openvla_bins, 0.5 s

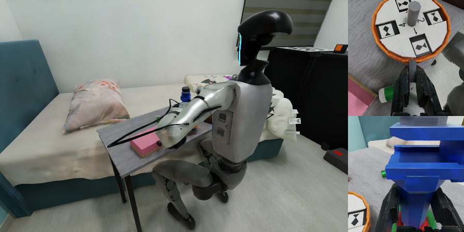R 60 -72 902, -98 -6 19, 20 -50 84, 40. L 55 63 736, 18 31 94, 98 7 -21, 10. Camera 563, 0 -87 -49

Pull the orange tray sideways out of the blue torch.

128 128 128 128 128 128 0 143 136 135 134 138 140 1
